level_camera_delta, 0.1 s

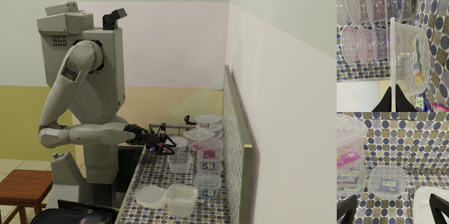R 25 742 1502, 93 37 -10, -11 -2 -99, 89. L -30 897 1938, 100 9 -5, -9 100 2, 5. Camera 996, 0 34 94, 100 0 0

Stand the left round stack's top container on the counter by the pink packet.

R500498499 L501514496499501499495
